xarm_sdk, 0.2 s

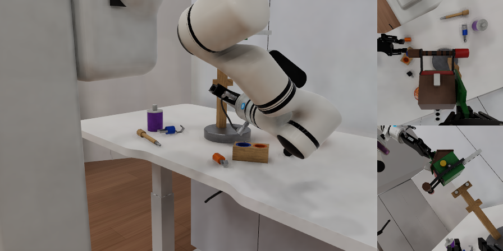R 260 -98 160, 47 88 2, 74 -38 -55, 36. L 411 30 404, 30 -14 -94, 44 90 1, 10. Camera -362 -607 282, 69 68 -24, 70 -71 0
right.set_servo_cartesian([260.2, -98.3, 159.7, -87.8, -56.7, -29.9])
right.set_gripper_position(485)
left.set_servo_cartesian([411.1, 30.1, 404.2, 179.5, 19.5, 153.8])
left.set_gripper_position(134)

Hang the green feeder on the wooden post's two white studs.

right.set_servo_cartesian([260.2, -98.0, 160.0, -87.7, -56.7, -30.0])
right.set_gripper_position(477)
left.set_servo_cartesian([400.4, 0.8, 389.8, 179.6, 19.6, 152.3])
left.set_gripper_position(0)
